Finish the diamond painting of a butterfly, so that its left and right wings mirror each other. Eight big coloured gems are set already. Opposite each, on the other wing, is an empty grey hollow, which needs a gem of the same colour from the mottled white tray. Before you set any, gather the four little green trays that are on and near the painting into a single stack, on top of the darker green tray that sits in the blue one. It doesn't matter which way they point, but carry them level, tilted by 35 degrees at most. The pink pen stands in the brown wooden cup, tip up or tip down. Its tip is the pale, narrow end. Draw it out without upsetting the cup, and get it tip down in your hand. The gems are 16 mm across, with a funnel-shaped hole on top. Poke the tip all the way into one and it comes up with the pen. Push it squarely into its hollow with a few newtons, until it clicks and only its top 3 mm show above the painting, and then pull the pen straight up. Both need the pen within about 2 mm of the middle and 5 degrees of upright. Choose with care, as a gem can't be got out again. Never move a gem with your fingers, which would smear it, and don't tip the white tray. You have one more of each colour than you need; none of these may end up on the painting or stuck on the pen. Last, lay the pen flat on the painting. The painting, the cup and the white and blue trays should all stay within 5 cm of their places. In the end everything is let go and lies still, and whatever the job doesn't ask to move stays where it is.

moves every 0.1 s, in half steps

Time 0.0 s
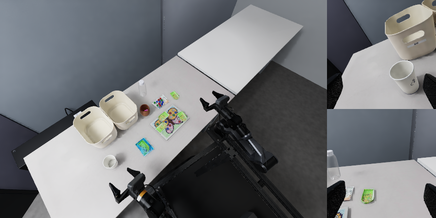C560 R575692389446508584584506554100 L455695274420517557557549566100

R487506499486494497500
R473512498471488492500
R462514498461486490494
R460512497459486489494
R458514498460486486493
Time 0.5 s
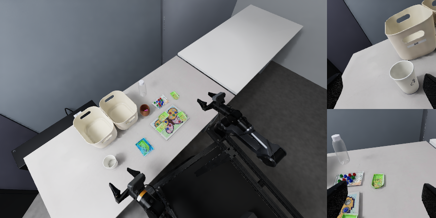C560 R569696389441529575580512559094 L455695274420517557557549566100

R456516498459486484500
R454522497458488482495
R452524498458490482500
R451528496459492480495
R451530496462492476500
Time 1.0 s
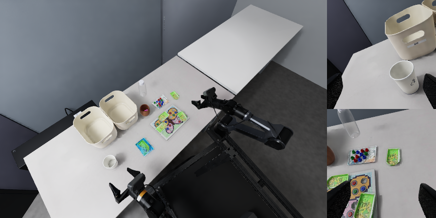C560 R560702387440558556577521561086 L455695274420517557557549566100

R451536496465494473495
R451540496466494470500
R450546494468496468495
R449550492469496467500
R452556487471496464494
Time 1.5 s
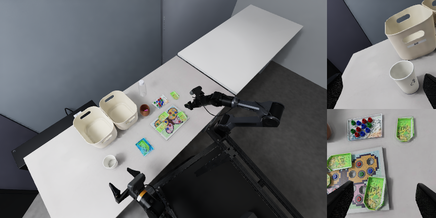C560 R549711385454581536579518559078 L455695274420517557557549566100

R453560485472496464500
R457562485477498464495
R466558486482498466500
R471548488486498471500
R483530494493500481500
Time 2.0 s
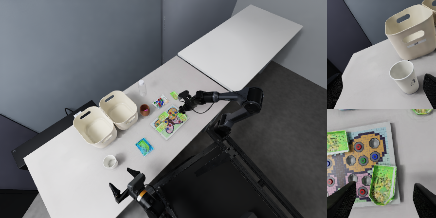C560 R542724380474594521581509559072 L455695274420517557557549566100

R487524494496500484500
R490522496497500486500
R491524495497500486500
R492520497497498486500
R493518499497498488500
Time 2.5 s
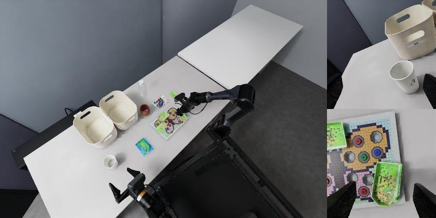C560 R540729379483597517581504558072 L455695274420517557557549566100

R493516499498498490500
R493516499498500490500
R495516498498500490500
R496512500501500491500
R498506501501500493500
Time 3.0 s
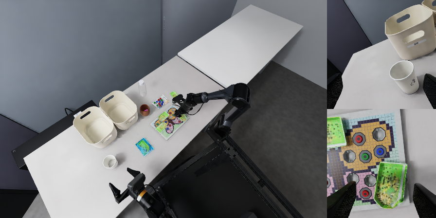C560 R539732378487598516581501558072 L455695274420517557557549566100

hold
hold
hold
R500500504
hold
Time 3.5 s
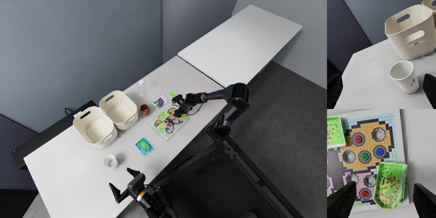C560 R539732378488598516581500558072 L455695274420517557557549566100

hold
hold
hold
R512526497494510496500
R524550495488522492500
R524564495491520493500
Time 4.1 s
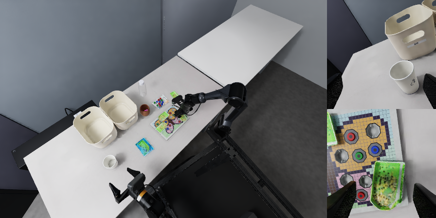C560 R541736378494599515584497555072 L455695274420517557557549566100

R519568494493514499500
R509546496496508501500
R504524500497504503500
R503508503499504503495
R505506502499502503495
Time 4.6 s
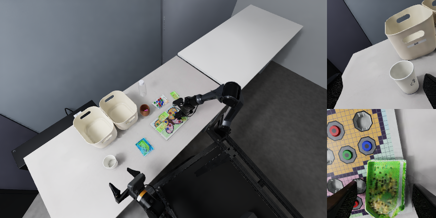C560 R542742377495599513586498551069 L455695274420517557557549566100

R504506500499504503490
R504506500498502501490
R504504500500502500490
R504502499500502500490
R502502499500502500490
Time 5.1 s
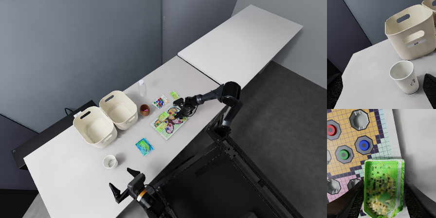C560 R543743377495599512586498550050 L455695274420517557557549566100

R500500500500500500490
R500500500500500500492
R500500500500500500494
R500500500500500500495
R500500500500500500495
R481476486500494500505
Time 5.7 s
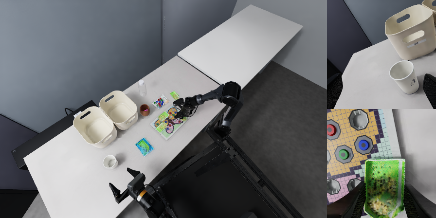C560 R543743377495599512586498550047 L455695274420517557557549566100

R465454473500486500500
R443456456501478502500
R433466445501474502500
R429478442501472502500
R447486454500480500500
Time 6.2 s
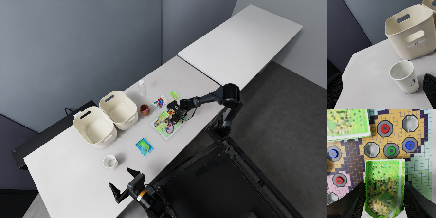C560 R531738369491599512578499562047 L455695274420517557557549566100

R447492454499480498500
R442494448499478498500
R433494441499474498500
R446494453499478498500
R448494452499476498500
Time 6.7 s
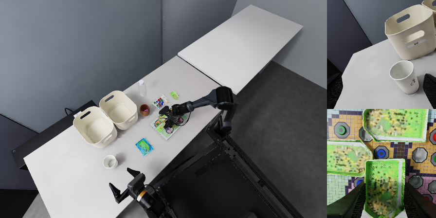C560 R520738359489599510569500573047 L455695274420517557557549566100

R443492450499476498500
R435492440499472498500
R447492450500478500500
R447492450500476500500
R442492448501476497500
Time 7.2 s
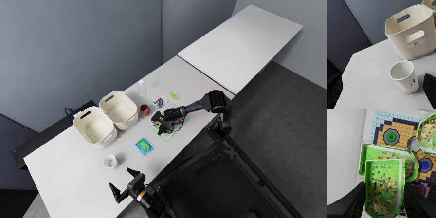C560 R508738350488599509557500582047 L455695274420517557557549566100

R435490440501472497500
R450492451501476497500
R450492451500476500500
R444492447499476498500
R437490439500472500500
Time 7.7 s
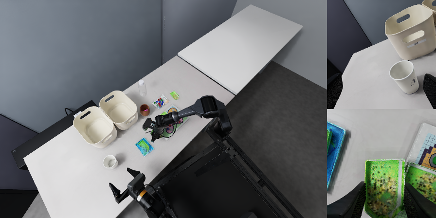C560 R495738340487599507543499590047 L455695274420517557557549566100

R451488449500476500500
R451488449499476498500
R449490447501476497500
R448490446501476497500
R456488451502478499500
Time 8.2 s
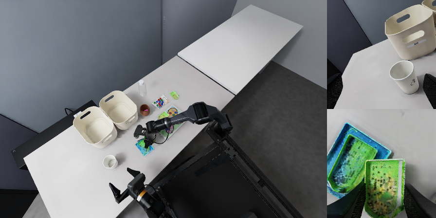C560 R484738331486599505529499596047 L455695274420517557557549566100

R472488464500484500500
R477492470500486500500
R481496473499488498500
R481496473499490498500
R483494474499490498500
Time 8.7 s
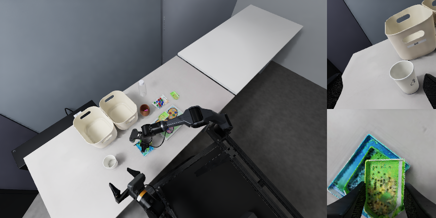C560 R478739327486599504523499597047 L455695274420517557557549566100

R486494476500492500500
R488492477500492500500
R488492477500492500500
R489494478500492500500
R493492481500492500500
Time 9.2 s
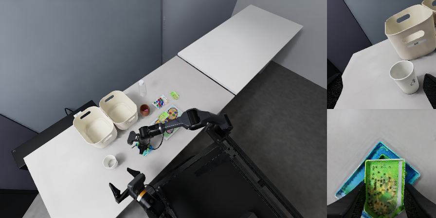C560 R476740324486599504520499598047 L455695274420517557557549566100

R496490484500494500500
R499488487
R500488489
R500488489
R500488489
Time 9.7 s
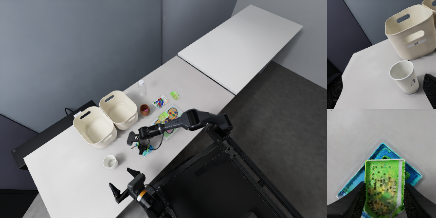C560 R475739323486599504519499598047 L455695274420517557557549566100

R501490491
R501494493
R501496497
R499496498
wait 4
R500504500
R499512498
R499518498
R502522499
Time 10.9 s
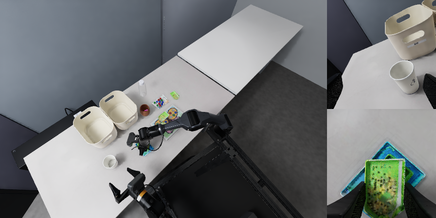C560 R475739322486599504517499598047 L455695274420517557557549566100

R500522500
R500520500
R500518500499500498514
R500516500499500498514
R500514500500500500508
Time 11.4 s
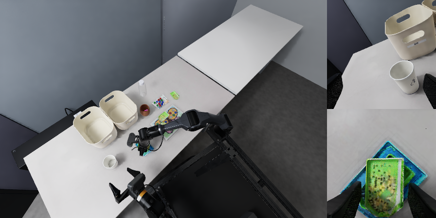C560 R476740322486599504517499599059 L455695274420517557557549566100

R501512502
R500510500
R501508502
R512486519
R522464539
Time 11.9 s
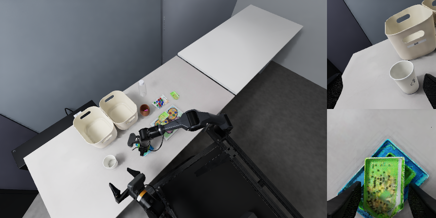C560 R477742323487599504517498599059 L455695274420517557557549566100

R531464561500508500500
R530466579499514503500
R533478586500518504500
R523486562499514503500
R523488562500514504500
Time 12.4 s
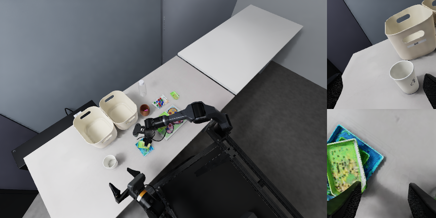C560 R484738336489599504525498597059 L455695274420517557557549566100

R527486567500516504500
R534488579501518504500
R523488562500516504500
R523488562500516504500
R528486569501516504500
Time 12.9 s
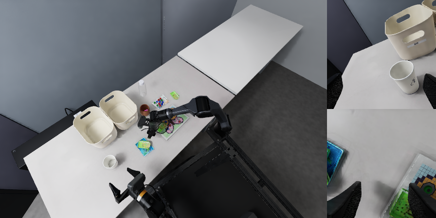C560 R490738348489599505534499594059 L455695274420517557557549566100

R534488579501518502500
R525488563501514502500
R527488562501514504500
R531488567501514504500
R537488580501518504500
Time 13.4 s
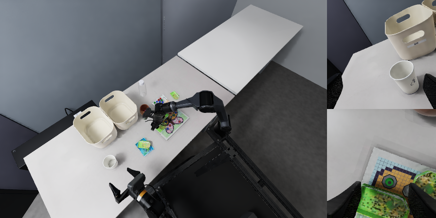C560 R497738361490599507545498589059 L455695274420517557557549566100

R525488563501514504500
R525488563501512504505
R531490567501514504505
R538490579501516504500
R529490562501512502500
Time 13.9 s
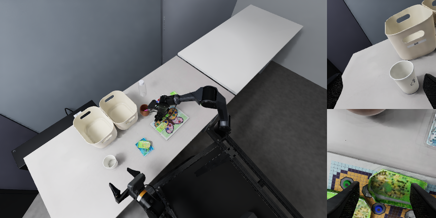C560 R504738375490599508554498584064 L455695274420517557557549566100

R527490562501512502500
R531490567501514502500
R540490577501518504500
R530490559501514504500
R528488560501512504500
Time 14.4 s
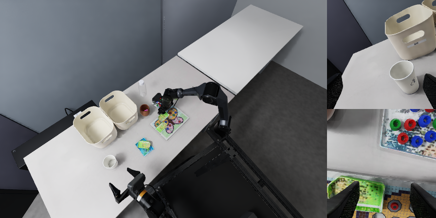C560 R510738388491599509562498578064 L455695274420517557557549566100

R531488567501514502500
R538488579501516502500
R531490561501514502500
R530490559501512502500
R534490564501514502500
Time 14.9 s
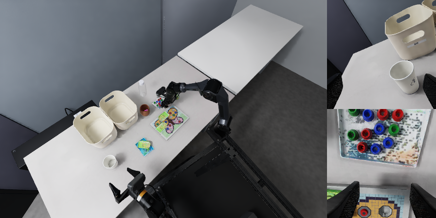C560 R517738400492599510570499572064 L455695274420517557557549566100

R540492577501516502500
R531492561501514502500
R529492562503514501500
R528494564501514502500
R532496569500514500500
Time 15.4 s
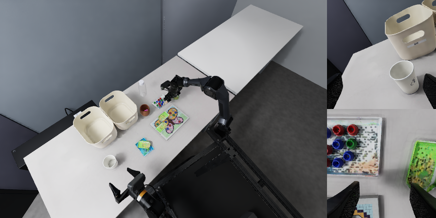C560 R523737413492599511577499564064 L455695274420517557557549566100

R532496563500512500500
R528498549499510498500
R522500539499510498500
R520502533499508498500
R518500527499508498500
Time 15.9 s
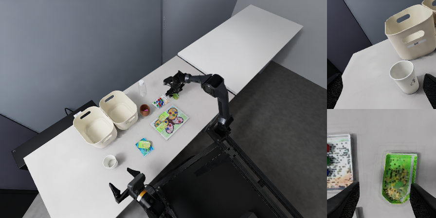C560 R527738422492599513581499559064 L455695274420517557557549566100

R516500524499506498500
R513500521
R513500521499504498500
R515500520499506498500
R514498518
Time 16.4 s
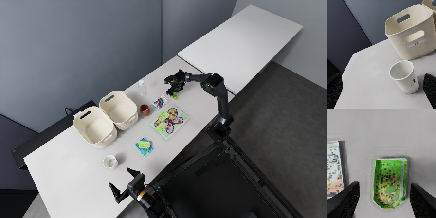C560 R529738425492599513583499556064 L455695274420517557557549566100

R512496513
R508496510
R507496506
R507496506
R507496506
R507496506
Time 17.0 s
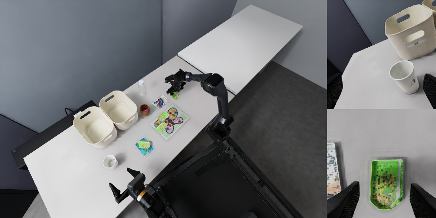C560 R529738426493599513583499555064 L455695274420517557557549566100

R504498505
R503498503
hold
hold
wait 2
R501530497
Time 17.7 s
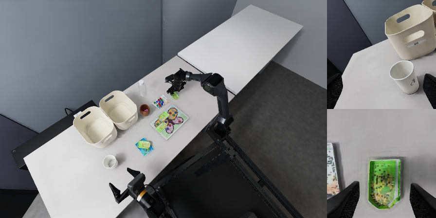C560 R530738427493599512584499555064 L455695274420517557557549566100

R504560494
R504554494
R502536495
R499514498
R497506499501498504495
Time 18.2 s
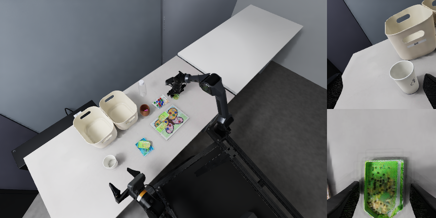C560 R531745426494599511583499555063 L455695274420517557557549566100

R499504498501498502495
R501506497501498502490
R501504497501500502490
R499502498501500502490
R497498499500500500490
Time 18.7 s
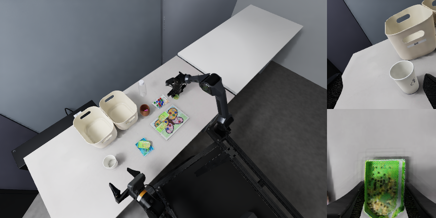C560 R531746426493599512583499556048 L455695274420517557557549566100

R498498501500500500492
R500498500500500500494
R499498498500500500495
R500498500500500500495
R492470486500496500505
R484444470500490500500
